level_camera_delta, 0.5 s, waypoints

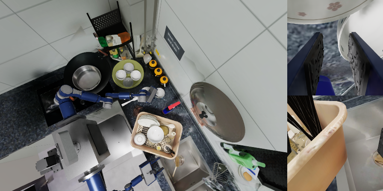R 139 1181 -275, 83 36 43, 34 28 -90, 86. L 122 1273 321, 42 90 7, 48 -28 83, 23. Camera 1353, 0 97 26, 100 0 0

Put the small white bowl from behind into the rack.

R500500500 L517520498498500497501
